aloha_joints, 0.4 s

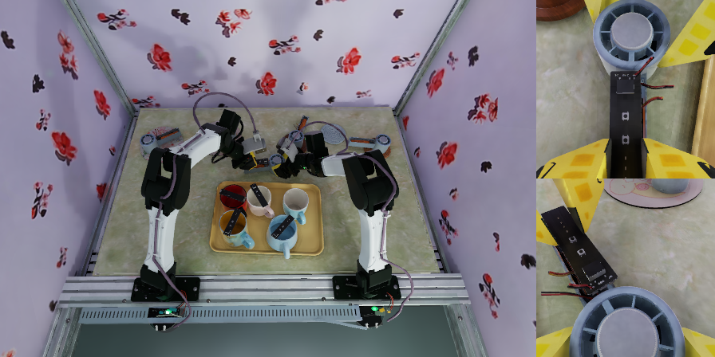R joints 18 123 68 11 -39 -30, 443 -47 44, 34 78 -53, 91 -40 -1, 59. L joints -21 126 97 -39 29 52, 434 45 65, 11 -57 -81, -98 -19 1, 19. Camera -168 2 960, 51 -1 -86, -1 -100 1
[-0.373, 2.207, 1.692, -0.688, 0.514, 0.904, 0.21, 0.321, 2.144, 1.192, 0.196, -0.684, -0.526, 0.63]

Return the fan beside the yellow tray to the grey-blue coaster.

[-0.378, 2.226, 1.700, -0.703, 0.510, 0.921, 0.00, 0.321, 2.144, 1.192, 0.196, -0.684, -0.525, 0.19]
